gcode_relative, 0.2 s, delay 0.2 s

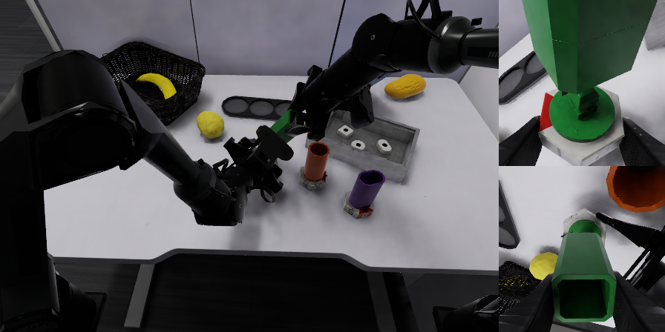R 334 -47 152, 24 44 -87, -97 3 -25, 39. L 345 13 47, 88 -21 -43, -42 -75 -50, 56. Camera -93 16 536, 63 4 -77, 5 -100 -1

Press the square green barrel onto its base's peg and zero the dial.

T1 G91 G1 X-0.6 Y2.6 Z-4.2 A0.1 B0.0 C-0.2 S0.0
T2 G91 G1 X0.0 Y0.0 Z0.0 A0.0 B0.0 C0.0 S15.0
